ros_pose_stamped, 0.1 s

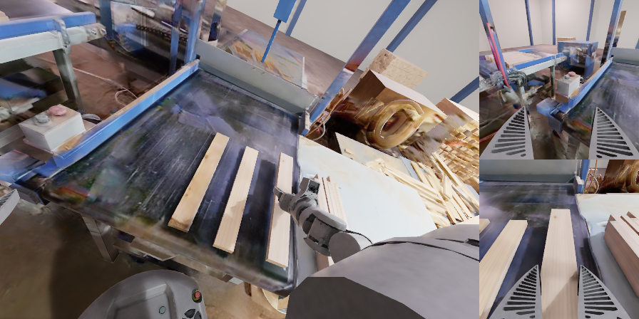R 323 -525 54, 63 -44 -64, -57 -82 1, 70. L 350 253 194, 93 -2 -38, -2 -100 0, 119. Base. Head -29 51. Camera 68 -4 613, 54 -48 -69, -35 -87 33
right_pose: {position: {x: 0.3228, y: -0.5250, z: 0.0544}, orientation: {x: 0.865, y: -0.271, z: 0.402, w: 0.129}}
right_gripper: {position: 0.0699}
left_pose: {position: {x: 0.3498, y: 0.2526, z: 0.1944}, orientation: {x: 0.830, y: -0.008, z: 0.558, w: 0.007}}
left_gripper: {position: 0.1189}
base: {forward: 0.0000, left: 0.0000, turn_left: 0.000}
head: {pan: -0.500, tilt: 0.884}

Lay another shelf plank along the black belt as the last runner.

right_pose: {position: {x: 0.3223, y: -0.5248, z: 0.0385}, orientation: {x: 0.865, y: -0.271, z: 0.402, w: 0.129}}
right_gripper: {position: 0.0294}
left_pose: {position: {x: 0.3500, y: 0.2526, z: 0.1942}, orientation: {x: 0.830, y: -0.007, z: 0.558, w: 0.007}}
base: {forward: -0.0001, left: 0.0000, turn_left: 0.000}
head: {pan: -0.500, tilt: 0.881}
